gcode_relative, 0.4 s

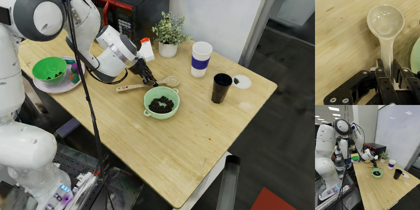R 576 -160 30, 23 -53 -82, -84 -53 12, 19. Camera -130 -480 873, 56 24 -79, 40 -92 0

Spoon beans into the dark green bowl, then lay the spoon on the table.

G91 G1 X-2.3 Y-1.5 Z-7.5 A-0.3 B-0.2 C0.1 S0.0
